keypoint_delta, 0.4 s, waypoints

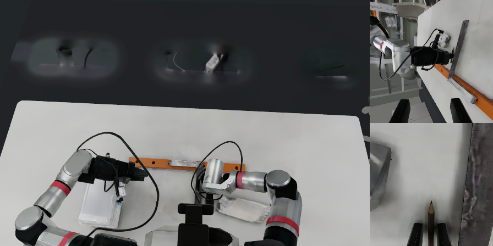R 98 1337 274, 0 100 0, -100 0 8, 16. L -177 1110 282, 92 37 -10, -37 93 -6, 49. Camera 1352, -1 91 42, 100 1 0

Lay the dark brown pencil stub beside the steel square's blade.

R499482501504499500495499501 L500500500498504499502496500
